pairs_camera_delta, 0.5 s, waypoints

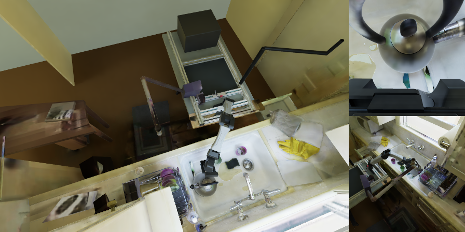R 252 410 1319, -5 74 67, -100 0 -7, 51. Camera 1313, 0 -38 -93

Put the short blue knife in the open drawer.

position x=+3 y=-2 z=+36 rotation rx=+3.3 ry=+3.4 rz=+1.0 grip=+2
